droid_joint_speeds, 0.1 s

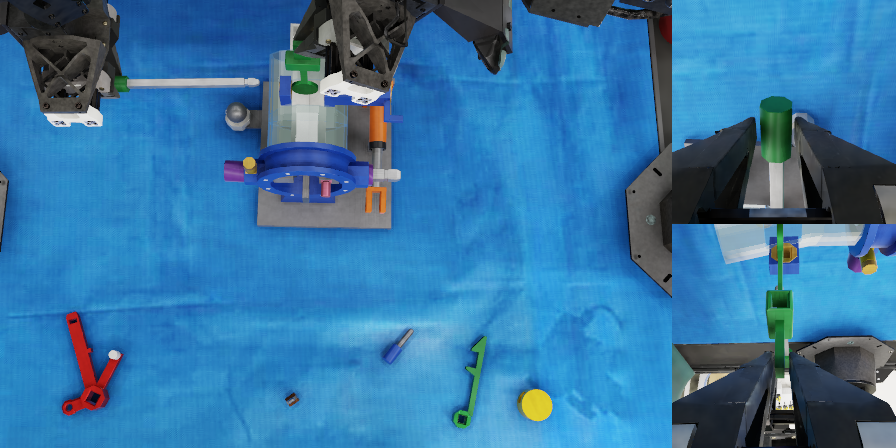R joints -16 7 -4 8 57 162, 116 12 259, 2 50 -86, -100 3 0, 4. L joints 27 -14 34 -3 68 -153, 118 221 163, -2 -5 -100, 100 2 -2, 15. Camera -168 -2 809, 21 -2 -98, 1 -100 2

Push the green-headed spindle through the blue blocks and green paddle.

[0.00, 0.01, 0.11, 0.01, -0.12, -0.03, 1.00, 0.00, 0.00, 0.00, 0.00, 0.00, 0.00, 1.00]
